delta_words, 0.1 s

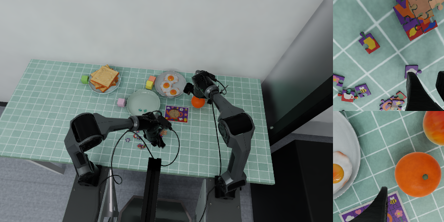R 180 878 543, 12 97 22, 88 0 -48, 99. L -47 947 330, -1 100 0, 73 1 -69, 26. Camera 979, 2 89 46, 100 -2 0

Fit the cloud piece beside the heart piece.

R right 0 tipaway 0 open 1 L left 2 down 6 away 1 tipaway 0 open 1
